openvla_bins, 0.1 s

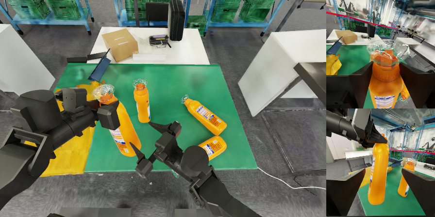R -66 83 466, -79 -50 35, 61 -64 47, 86. L -171 -20 461, 44 -48 76, 90 16 -41, 49. Camera 762, 3 -57 -82

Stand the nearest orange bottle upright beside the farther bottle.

128 128 128 128 128 128 253 129 125 119 138 124 136 23
